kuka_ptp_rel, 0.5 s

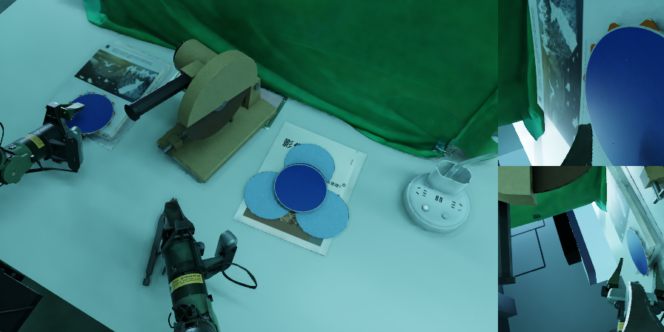R joints 45 97 -21 -3 -63 106, 273 -12 144, 67 72 -18, -31 4 -95, 26. L joints 4 102 -23 -2 -49 93, 375 343 51, 87 11 -48, -47 -6 -88, 71. Camera 106 -265 829, 41 23 -88, 50 -87 1

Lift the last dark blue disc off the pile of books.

R: GRIP(26.3)
L: PTP_REL {A1 0.40, A2 -0.38, A3 2.36, A4 0.73, A5 -5.08, A6 -0.35}
L: GRIP(36.9)
